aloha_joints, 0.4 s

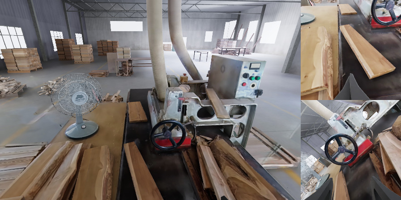R joints 25 3 -3 124 -45 -7 3, 493 -221 206, 99 4 9, 10 -70 -71, 52. L joints -25 4 -6 -132 3 32 -6, 475 180 197, 96 -4 -26, -4 -100 0, 0. Torso joints -164. Base. Head 0 22. Camera 146 58 743, 93 -1 -38, -1 -100 0
[-0.432, 0.074, -0.107, -2.308, 0.049, 0.562, -0.108, 0.00, 0.444, 0.052, -0.057, 2.163, -0.777, -0.120, 0.049, 0.58, -0.164, 0.000, 0.000, 0.000, 0.000, 0.389]

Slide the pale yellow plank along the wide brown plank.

[-0.432, 0.074, -0.107, -2.308, 0.049, 0.562, -0.108, 0.00, 0.444, 0.052, -0.057, 2.163, -0.777, -0.120, 0.049, 0.58, -0.164, 0.020, 0.000, -0.004, 0.000, 0.389]
